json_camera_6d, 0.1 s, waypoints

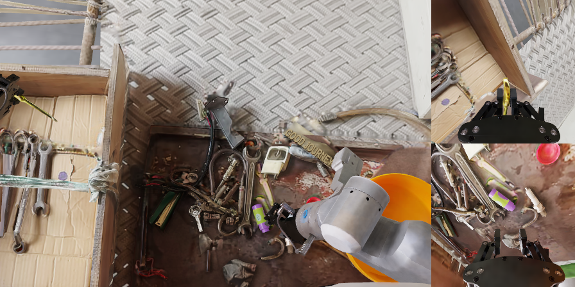R 112 148 884, -26 22 94, 77 63 7, 27. L -339 -81 838, 13 -28 95, 48 -82 -31, 10. Camera 988, 0 -31 -95
{"right": {"position": [0.112, 0.148, 0.884], "rotation": [0.582, -0.744, 0.329, 0.772, 0.633, 0.066], "gripper": 0.027}, "left": {"position": [-0.339, -0.081, 0.838], "rotation": [-0.866, -0.500, -0.027, 0.483, -0.820, -0.308], "gripper": 0.010}}

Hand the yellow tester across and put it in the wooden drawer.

{"right": {"position": [0.116, 0.162, 0.896], "rotation": [0.645, -0.707, 0.292, 0.744, 0.668, -0.024], "gripper": 0.027}, "left": {"position": [-0.363, -0.077, 0.868], "rotation": [-0.910, -0.413, -0.023, 0.408, -0.887, -0.217], "gripper": 0.000}}
